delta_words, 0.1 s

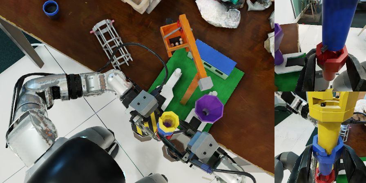R 68 788 107, -76 10 64, 64 1 77, 40. L 65 879 109, 70 17 -69, -70 -2 -71, 40. Camera 987, 0 97 24, 100 0 0

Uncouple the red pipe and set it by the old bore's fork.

R right 0 close 40 L right 1 up 2 away 8 ccw 4 close 40
